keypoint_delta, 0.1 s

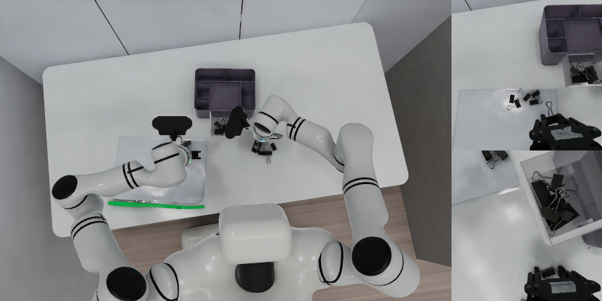R 108 1168 235, 1 100 0, 33 0 94, 38. L -118 1059 177, 0 98 20, 100 0 -1, 24. Camera 1183, 0 98 17, 100 0 0

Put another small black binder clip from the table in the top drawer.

R500500500502500504499500496 L500500500475501500524500499
